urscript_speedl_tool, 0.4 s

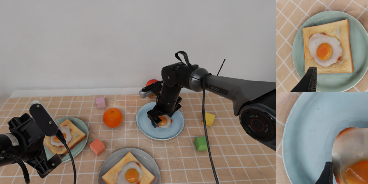R 93 504 401, -6 100 8, 78 0 62, 70. L -229 400 241, 10 81 58, 66 39 -65, 96. Camera 544, 0 68 73, 100 -1 0

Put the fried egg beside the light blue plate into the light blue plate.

speedl(in_tool([0.001, 0.002, 0.023, 0.00, 0.00, 0.00]), a=5) # right
rq_move(80) # right
speedl(in_tool([0.000, 0.000, 0.000, 0.00, 0.00, 0.00]), a=5) # left
rq_move(1) # left
